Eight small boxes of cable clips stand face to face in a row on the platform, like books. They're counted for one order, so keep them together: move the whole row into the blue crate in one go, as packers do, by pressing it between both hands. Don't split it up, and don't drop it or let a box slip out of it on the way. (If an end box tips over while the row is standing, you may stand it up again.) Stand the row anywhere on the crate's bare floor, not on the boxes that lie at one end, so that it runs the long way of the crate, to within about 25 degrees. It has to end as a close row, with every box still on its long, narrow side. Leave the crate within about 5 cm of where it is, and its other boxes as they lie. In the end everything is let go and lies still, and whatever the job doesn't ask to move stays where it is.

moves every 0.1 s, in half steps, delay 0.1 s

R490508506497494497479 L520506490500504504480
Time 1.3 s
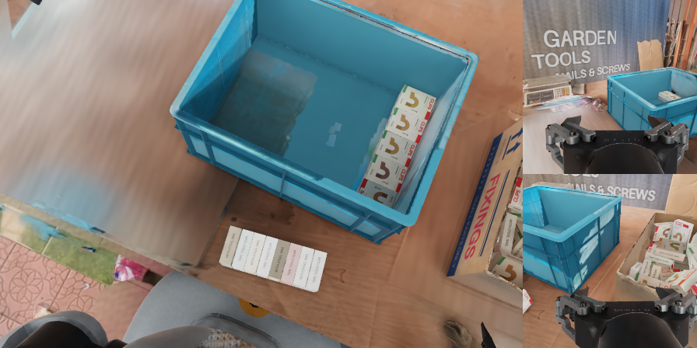C573 R610713246498558581600497504102e555676113 L380681337576529558560501420102e351695216

R478518511494488496479 L540512480498510507480
R460528520491480493465 L564520466496516512465e495464470
R451534523488476492475e541452512 L577528460498518516476e494452462
R440536528486470491465e550450517 L589542453495520521465
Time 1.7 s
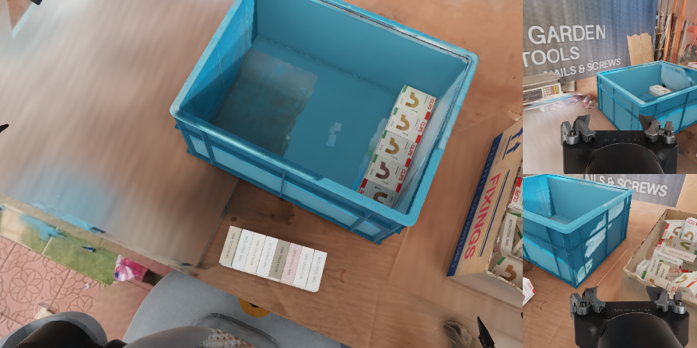C573 R606717249493562578599493514071e559674115 L389684333579534552554503416071e351692213

R437542527483468489475 L597546447495522521476
R432540529485466489465 L600548448497524520465e497458475
R431540527485468489475 L598552449497524520476e494446479
R428540526485468489465 L595560446493524522465
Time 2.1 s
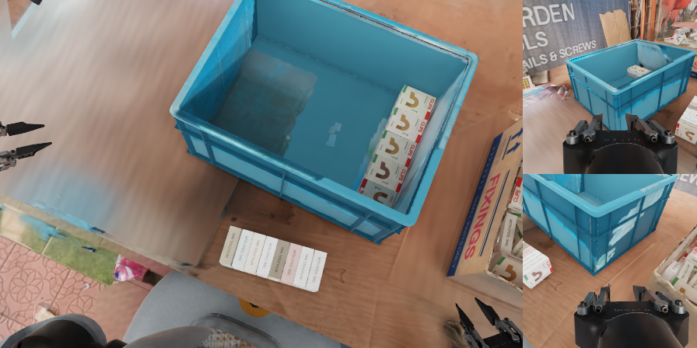C573 R595725254484571568593488535030e570667119 L407693323580546539540508409030e350685208

R428538524484466491475 L595558446495524521476
R427536522484466491488 L596560448495526521488
R430536523485468489500e563506553 L596562448495526521500e488456518
R427534522485468489500e566510558 L594566449495524519500e486452525
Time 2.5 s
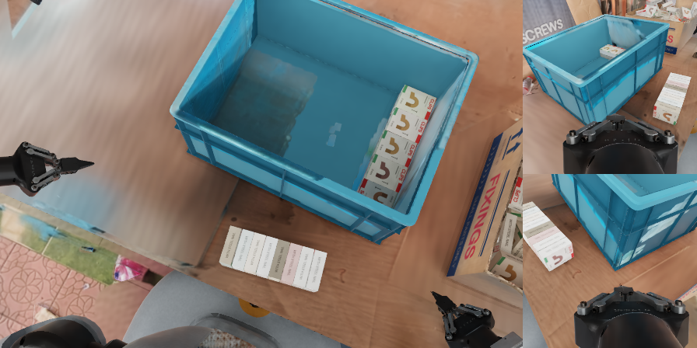C573 R582733258476580555582486556000e583664128 L425705313577559525523511403000e349679209

R425530523485466489500 L590568446495524519500
R424530521485466489500 L589570446495526521500
R424532521486466491500 L589572446495526521500
R426532518485466489500 L586574445495526519500
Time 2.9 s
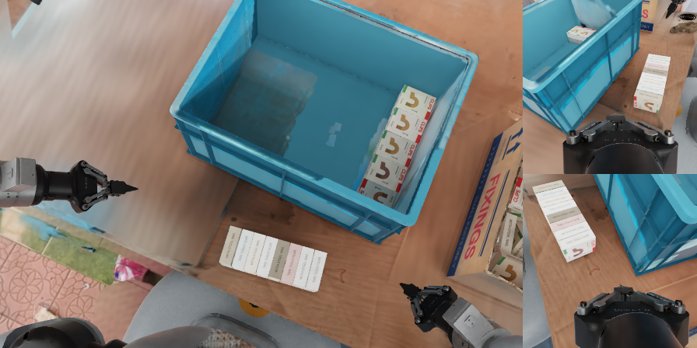C573 R569740263472588540566487574000e596665142 L442718304570571511505510401000e346672218

R427530516485468489500 L582576447493526520500
R423528513485468489500 L578578448493524520500
R425528512485466489500 L578580448495524519500
R423526511486466491500 L572582448495524519500
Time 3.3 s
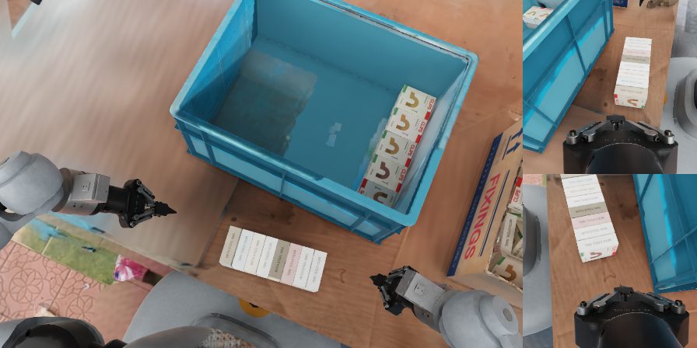C573 R556746266473593524547491588000e608663163 L458734296560580498488507401000e345668239

R429524510486470491500 L565582451495524519500
R448518510487476490500e517404637 L551572461495520515500
R466514507488478485500e502400628 L540562470494518513500
R491506505494488490500 L518536485497508508500
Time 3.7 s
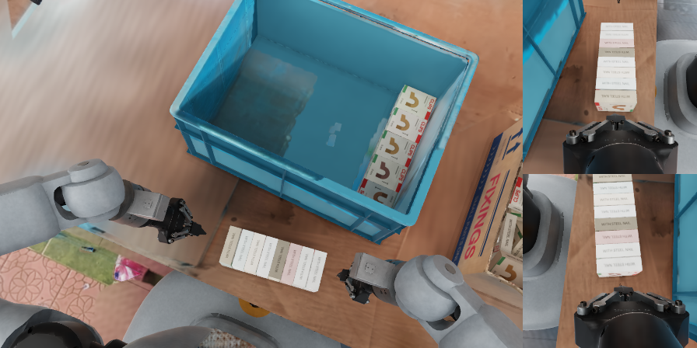C573 R541750267474596509528498596000e614655187 L470748288549586487472502404000e350665264

R502502506 L505514496
R506500504 L497504499
R504500505
R503500503
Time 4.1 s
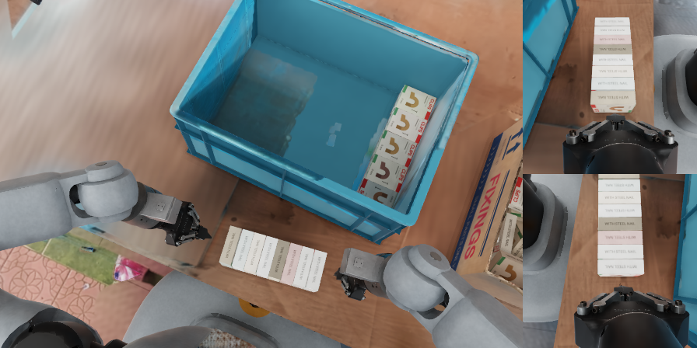C573 R540750268477597507525499597000e613649195 L472751287547587486470500405000e352665271

hold
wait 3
R499526503500500496500 L504526500502502499500
R497550503500500494500 L511550500503502497500
R496568495495500493500 L510566498503500497500
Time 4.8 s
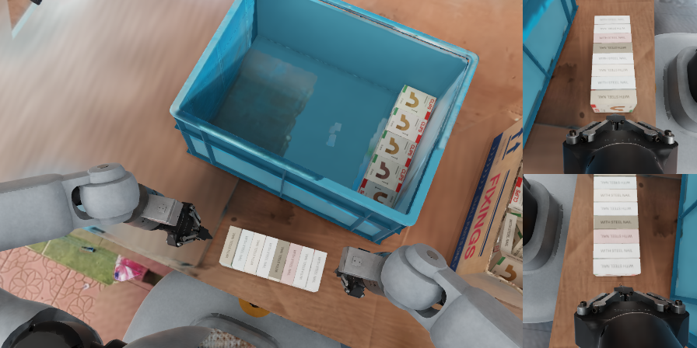C573 R540753269479597508525497597000e613649198 L472755287547587487469502405000e353666272

R496574495495502493500 L508572499503500497500
R492572495 L507572495
R489570494 L507570495e530494549
R481548496e489496554 L513548495e533488552
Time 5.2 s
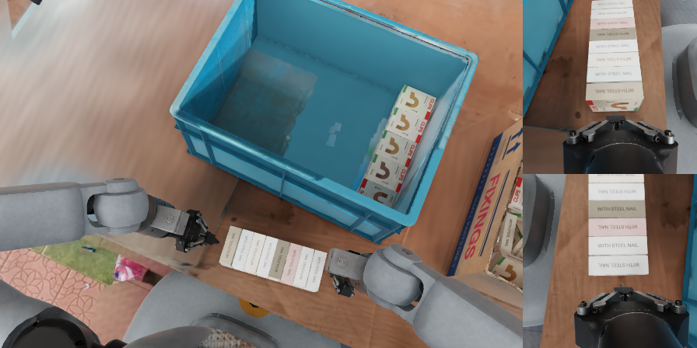C573 R539767270483598508526497597000e612649209 L475768286550586488469505405000e356667278

R476528499e485480555 L514526497
R482510505 L520508501
R484504504 L519502499
R488502502e486474529 L513500499e518484525
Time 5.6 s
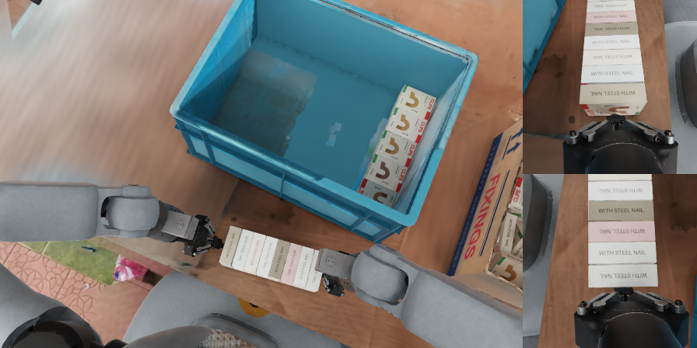C573 R535772270482598506526498597000e610648218 L478773285549586488469504405000e361666285

R490500502e482464531 L509498501e517482521
R492498501 L507498502
R494498500 L507498502
R492498501e485468521 L507496502
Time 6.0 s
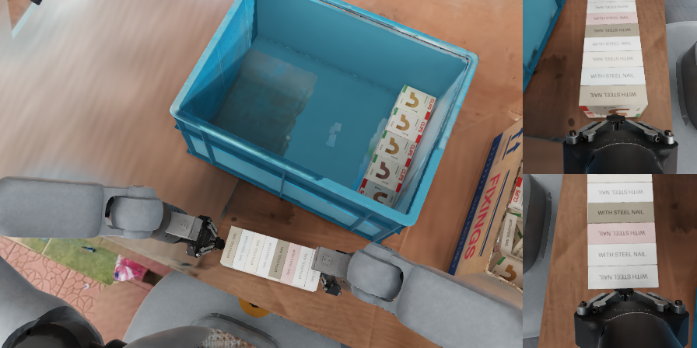C573 R534772271483598506526499596000e607644223 L479774285548587488469504405000e363664288

R492498501e479460528 L507496502
R492496501 L509496501
R492496501 L509496501e511488513
R490496502e478468526 L511496500e512486515
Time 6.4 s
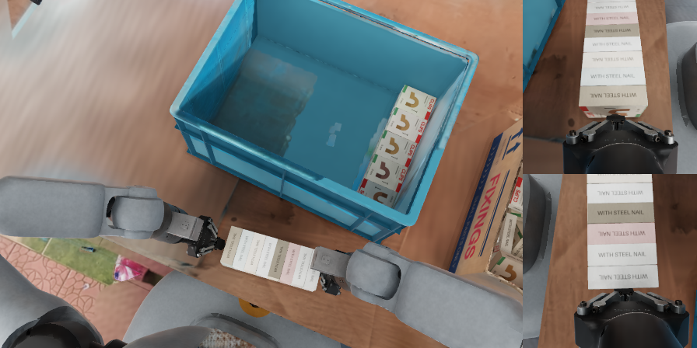C573 R534772271483598506526499596000e605639227 L480774285548587488470504405000e364664289

R486496501e472458532 L513496499
R484496504 L516494498
R482496503 L518492497
R478494504e476474527 L520490496
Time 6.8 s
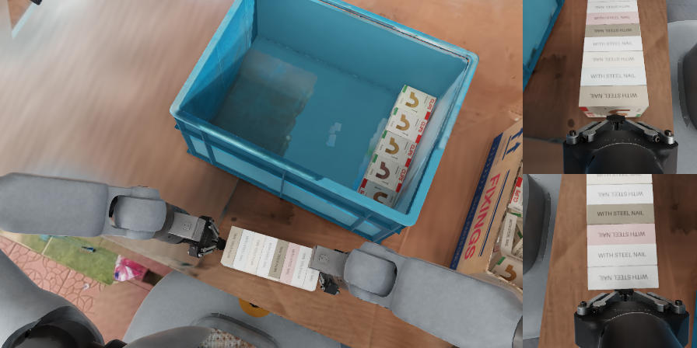C573 R534772271484599506527499596000e601634231 L480774285547587488470503405000e366662291

R476494505e469466531 L522488496
R478482504502496506500 L522476496
R478470504502496506500 L522464496500502494500e503480503
R477452502502496506500e479450489 L522444496502502493500e495474493
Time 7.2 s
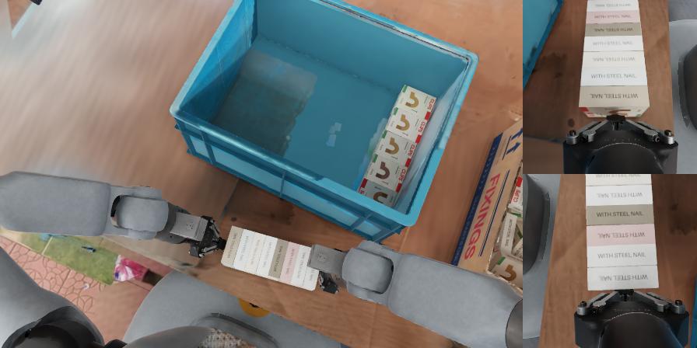C573 R534771272485599506527499596000e597629234 L480774285546588488471503404000e366662292

R475442497500496506500e474438482 L521432494502504493500
R477458496502496506500 L520450490500504494500
R478480498502496506500 L521470494502504493500
R474492495500496506500 L521480492500504494500
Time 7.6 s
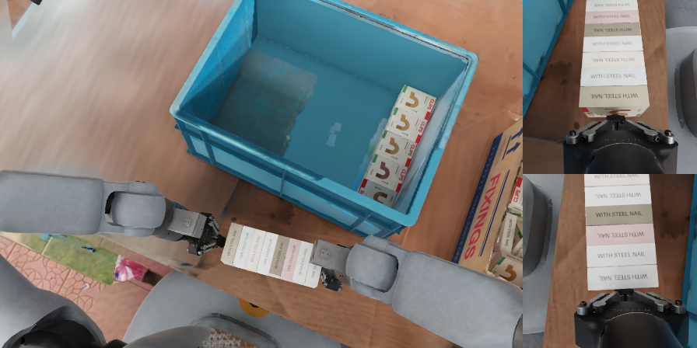C573 R534764272485599506527498596000e594622232 L480767285546588489471503404000e365658290

R474494495500496506500 L519482493500502494500
R474494495500496506500 L519482495502502493500
R474494495500498506500 L519482495502502493500
R474494495500498506500 L519482495502504493500
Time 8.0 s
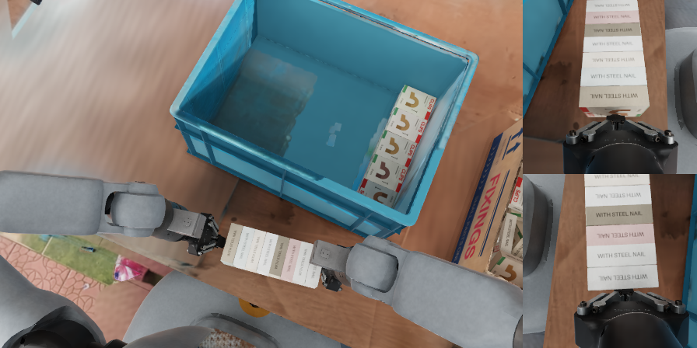C573 R534764272485599506527498596000e594621232 L480767285547588489471503404000e365658290

R475494497502496506500 L519482495500504494500
R475494497502496506500 L521482492500504494500
R474494495500496506500 L521482494500504494500
R474494493500496506500 L520482496502502493500
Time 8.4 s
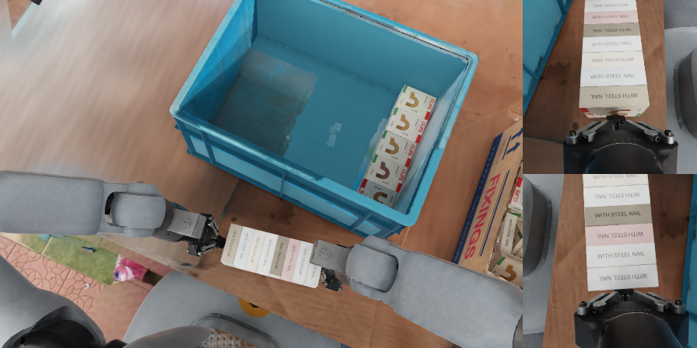C573 R534764272485599506527498596000e594621232 L480767284546588488471503404000e365658290

R474494493500496506500 L520482496502502493500
R474494495500496506500 L520482496502502493500
R474494495500496506500 L519482495500504494500
R474494495500496506500 L519482495500504494500
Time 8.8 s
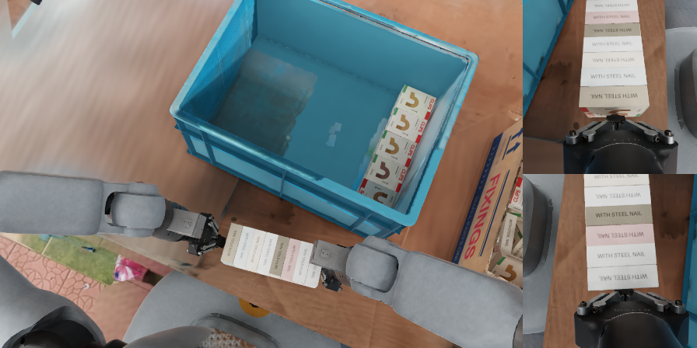C573 R534764272485599506527498596000e594621232 L480767285546588489471503404000e365658290

R474494495500496506500 L519482495502504493500
R474494495500496506500 L520482496502502493500
R474494495500496506500 L520482496502502493500
R475494497500496506500 L519482495500502494500
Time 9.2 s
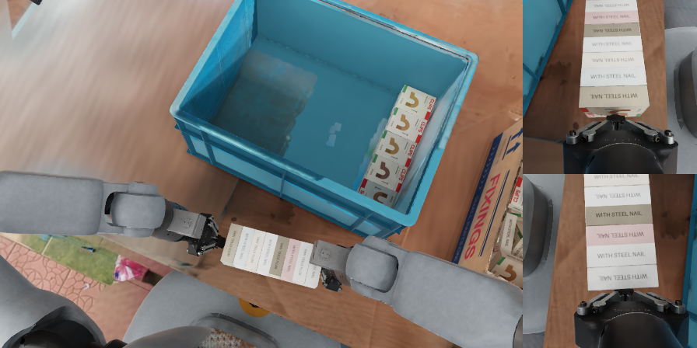C573 R534764272485599506527498596000e594621232 L480767285546588489471503404000e365658290

R475494497500496506500 L519482495500504494500
R475494497502496506500 L519484495502504493500
R476494499502498506500 L520484496502504493500
R475494497500498506500 L522482496502502493500
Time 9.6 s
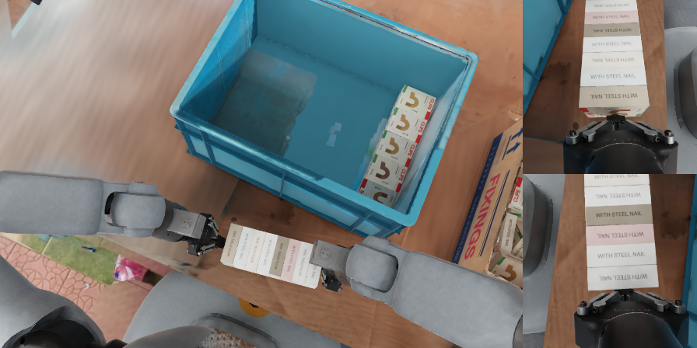C573 R534764272485599506527498596000e594621232 L480767285546588489471503404000e365658290

R474494493500496506500 L521482494500502494500
R476494494500496506500 L521484492500504494500
R476494494500496506500 L519484493500504494500
R474494495500496506500 L519482495500504494500
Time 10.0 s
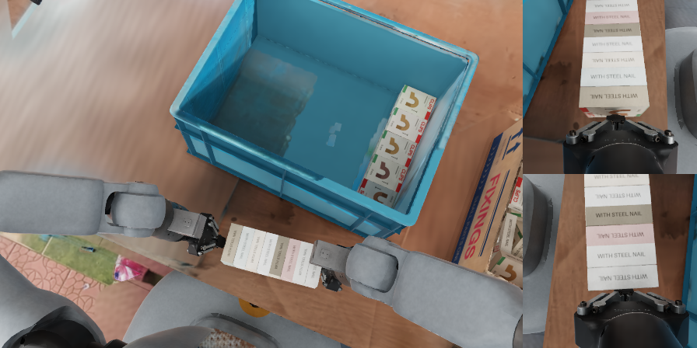C573 R534764272485599506527498596000e594621232 L480767285546588489471503404000e365658290

R475494497500496506500 L520482496502502493500
R475494497500496506500 L520482496502502493500
R475494497502498506500 L520482496502502493500
R476494499502498506500 L519484495500504494500
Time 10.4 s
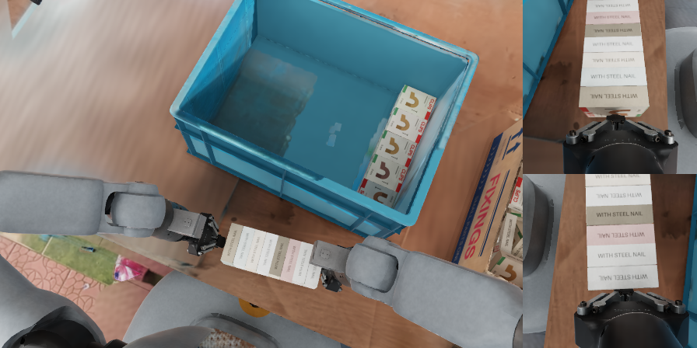C573 R534764272485599506527498596000e594621232 L480767285546588489471503404000e365658290

R474494495500496506500 L519484493500504494500
R474494493500496506500 L519482495500504494500
R474494495500496506500 L520482496502502493500
R474494495500496506500 L520482496502502493500
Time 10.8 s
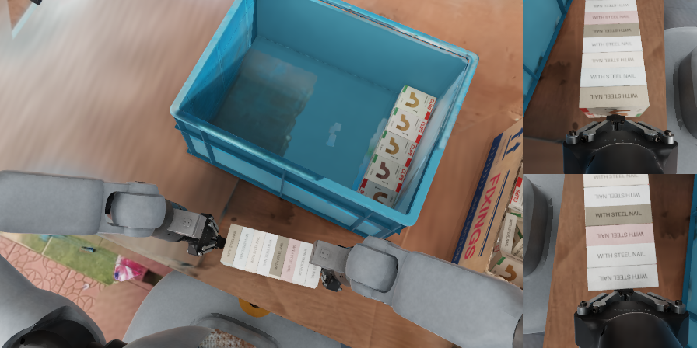C573 R534764272485599506527498596000e594621232 L480767284546588488471503404000e365658290

R474494495500496506500 L520482496502504493500
R474492495500496506500 L519484495500504494500
R475492497500496506500 L521484494500504494500
R475494497500496506500 L520482496502502493500
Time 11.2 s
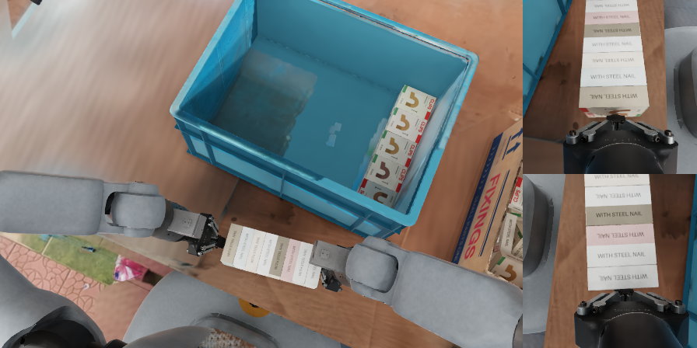C573 R534764272485599506527498596000e594621232 L480767285546588488471503404000e365658290

R476494499502496506500 L520482496502502493500
R476494499502498506500 L519482495502502493500
R475494497500498506500 L519482495500504494500
R476474499500502506500 L525464503500510494500
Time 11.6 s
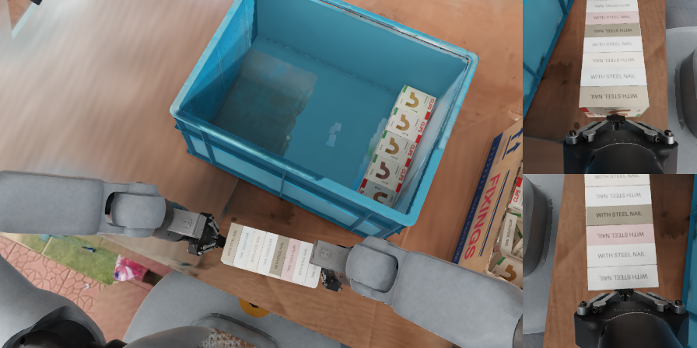C573 R534764272485599506527498596000e594621231 L480767285546588489471503404000e365658290

R477452502500508506500 L533442517500514494500
R479426508502512506500 L539418539504518494500
R478414509504514505500e470428451 L539404545504522494500
R476400511504516505500e457416444 L540390549503522492500
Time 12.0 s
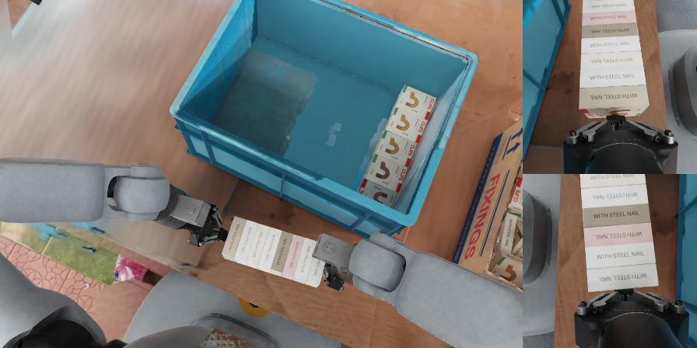C573 R535755272486599506537500593000e594616225 L482758288544588483462501407000e367654291

R478394511504514505500 L543382545503524492500e523440510
R476390509506514504500 L541376540505522490500e523438504
R471386513507512506500e454432419 L533376534503520490500
R465382514507508506500e440430423 L523376521501518491500
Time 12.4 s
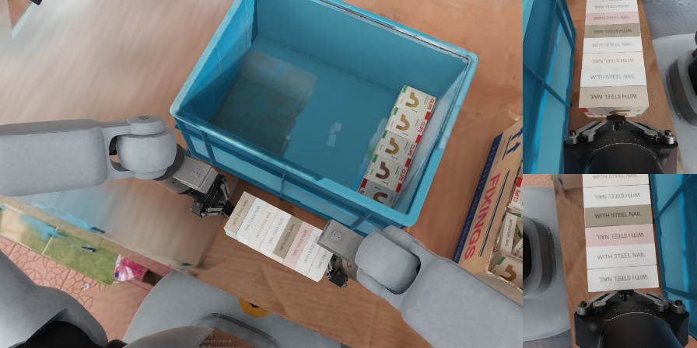C573 R534736273487599507550500587000e587603212 L485738298541588478450502414000e370644292

R471382520508506503500 L524372517501516491500
R475382529508500503500 L518372514501510491500
R476380544510496505500e443458443 L514374518501504491500
R484390570510492505500e437458477 L517386532502500493500
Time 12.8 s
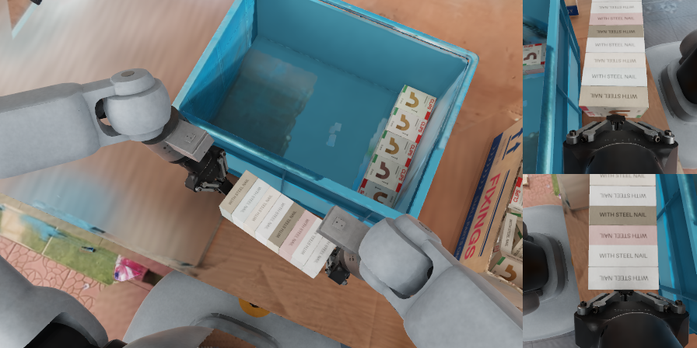C573 R531715273487599507554501584000e577593200 L485717303541588475444502417000e372637291

R494402588508490505500 L522396545502498495500
R505424606508490505500 L530418559502496499500
R508442615508490505500e461484560 L535434568503494501500e553442516
R511462616507490506500e459488576 L540454575503496503500e564442520
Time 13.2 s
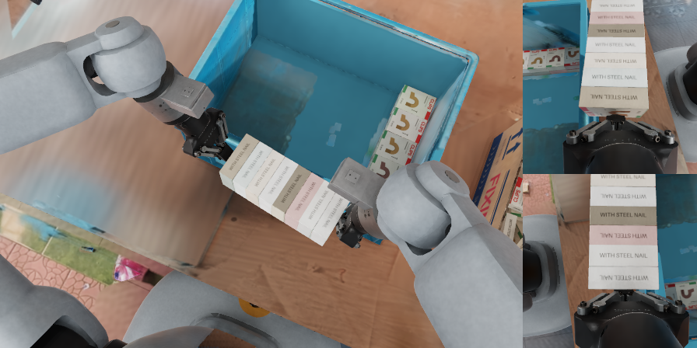C573 R534700288486599509550500587000e569588202 L487702316540589479449503414000e376630291

R515474616505490507500 L542466574503498503500
R514492615504490505500 L545484572503496503500
R514506613504490505500 L546498574504496505500
R511526605502492506500 L547518572504498505500e583476532
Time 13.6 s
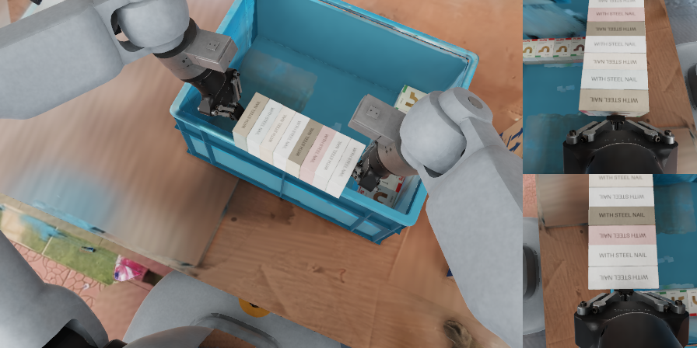C573 R542697310485598509545498589000e565589218 L492699334536592485453504412000e390622297

R511540599502492506500 L548530569504498505500e586484533
R505560586500492506500 L546550557503498507500
R503574574500492506500e532568582 L545562549502500506500
R496590557500494504500e540574570 L539578534502500506500
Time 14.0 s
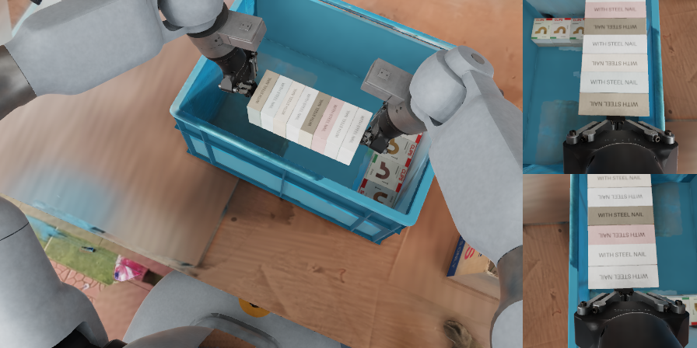C573 R549707327485598509542498591000e566597236 L498710350529595489456503410000e405621304

R487594548502496506500 L534586527504500505500
R483598534500494506500 L532590516501502504500
R483600528500494506500 L531592509501502502500
R481604522500496506500e531576542 L529596504
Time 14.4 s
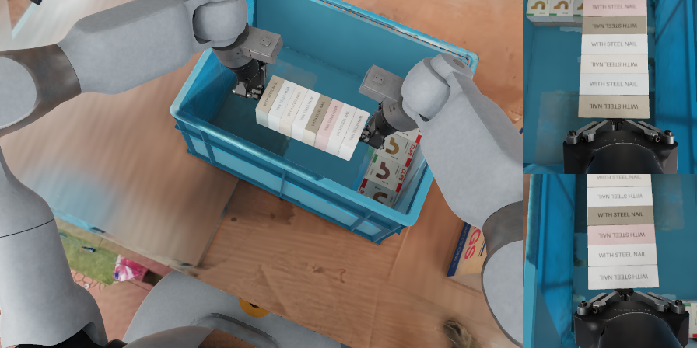C573 R552727336485598509541498591000e572611248 L500729357523597493458503409000e415628310

R481604516500496506500e535580536 L529596497500504500500
R473604513501498508500 L524598495
R475602512502496506500 L526596494499504498500
R473596508502496506500 L524592491
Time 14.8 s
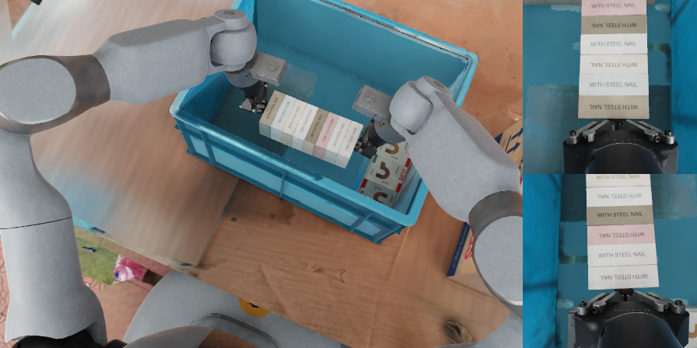C573 R554749338485599509541498591000e577625256 L501751359521598494458504409000e420637315

R474594506500496504500e518578525 L524588491499502498500
R474578504500496504500e520572518 L525570488
R470562505501500508500 L524554491e513546510
R471536509503498507500 L526532494498504494500e507534508
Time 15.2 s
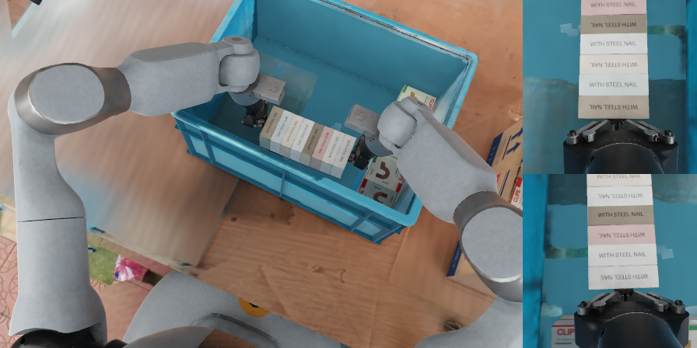C573 R554768338486599508540499592000e579638260 L501769359519598494458503409000e424647318

R476522509502498506500 L529518491498502494500
R476508509 L527504492500502494500
R473502508502496506500e504512500 L528498489500504494500
R489494498502496506500e517508489 L510492494498504494500
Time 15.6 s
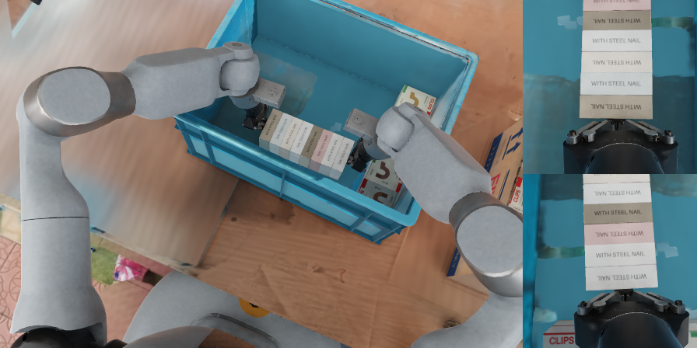C573 R554772338485599508540499592000e580642261 L501774360519598495458503409000e425651319

R505492490 L492488501
R511488485500498500500 L483486507500502500500
R517490483496498495500 L481484512504500505500
R509496486 L490488508
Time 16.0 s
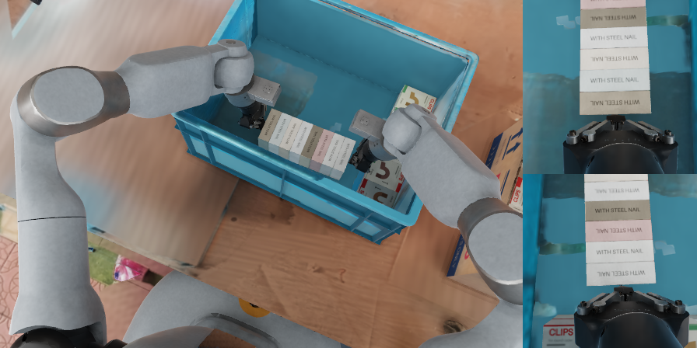C573 R556770338484598509539498592000e583642259 L499772361520598494457503410000e423650319

R503502490 L497494503
R497502493
R497502493 L501496502
R497502493 L501496502
